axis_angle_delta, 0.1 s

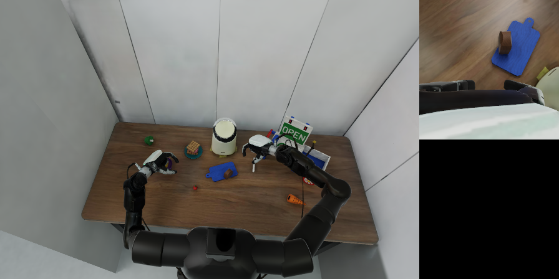R 489 -132 106, -35 33 -88, 65 76 3, 43, tips -43 123 171, -42 191 164, -32 123 100, -54 126 97, -74 129 93. L 407 220 127, -1 -83 -56, 100 -2 1, 41, tips 12 122 181, 13 186 175, 16 127 110, 35 129 106, 53 131 102. Camera -137 25 1165, 57 4 -82, 6 -100 0

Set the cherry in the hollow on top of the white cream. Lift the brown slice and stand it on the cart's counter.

right position: -1.0 2.7 -1.7; rotation: 0.61 0.79 -0.10 10.3; gripper: 5.1; thumb: 0.0 0.0 0.0; index: 0.0 0.0 0.0; middle: 0.0 0.0 0.0
left position: -1.7 -2.8 -2.1; rotation: 0.85 -0.08 -0.51 10.2; gripper: 5.0; thumb: 0.0 0.0 0.0
